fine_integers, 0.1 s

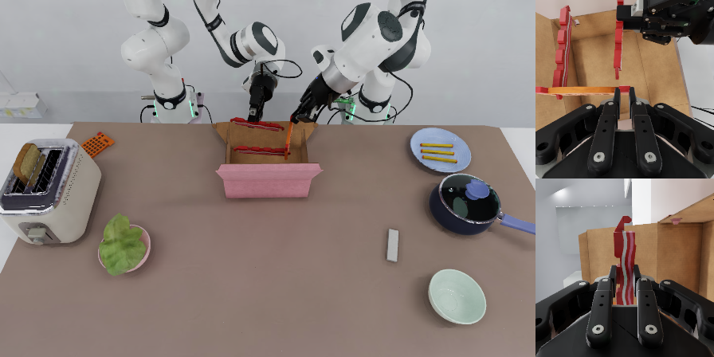R 337 -69 187, 98 -20 -7, -7 3 -100, 22. L 361 56 228, -11 -48 -87, -99 17 3, 13. Camera 1052 -32 900, -58 1 -81, 0 100 2
33706,-6915,18739,-11378,14256,-13078,2192,36074,5628,22798,17440,-20522,4282,1336

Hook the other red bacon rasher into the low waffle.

34076,-6722,19477,-11381,13628,-12973,27,36073,5632,22805,17445,-20518,4275,22
